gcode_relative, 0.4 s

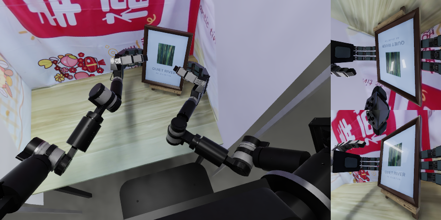R 578 -181 250, 70 71 2, -40 36 84, 114, tips -112 -40 144, -164 -175 125, -137 -195 122, -111 -216 118. L 676 -33 261, -16 -99 -3, 53 -6 -85, 114, tips -111 41 144, -163 175 123, -137 196 120, -110 215 115. Camera 11 40 1060, 43 -12 -90, -26 -97 0

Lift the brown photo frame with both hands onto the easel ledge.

T1 G91 G1 X-5.7 Y-7.7 Z3.0 A-0.1 B0.1 C0.0 S114.0
T1 M100 (index) 1.1 1.0 1.6
T1 M100 (middle) 0.8 0.6 2.6
T1 M100 (ring) 0.6 0.6 1.1
T2 G91 G1 X6.7 Y10.5 Z1.8
T2 M100 (index) 0.6 -0.3 2.3
T2 M100 (middle) 0.8 -0.5 2.5
T2 M100 (ring) 0.5 -0.5 1.2
